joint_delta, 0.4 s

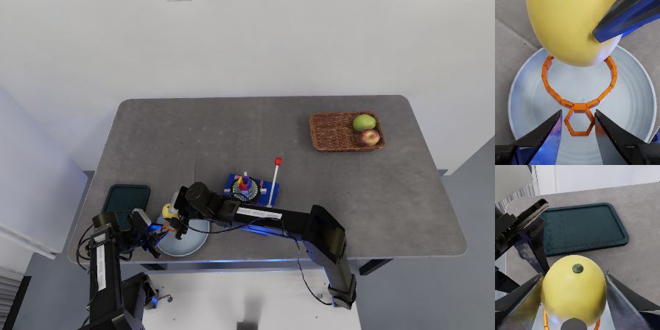R joints 65 111 84 -4 -8 -7, 225 220 181, 22 83 -51, 97 -26 0, 51. L joints 26 48 30 -53 43 67, 191 264 103, 47 -51 -72, -74 -67 -1, 26. Camera -121 -34 986, 53 2 -85, -1 -100 -3

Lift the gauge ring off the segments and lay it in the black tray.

R500506487519506505497 L500495497500519503498
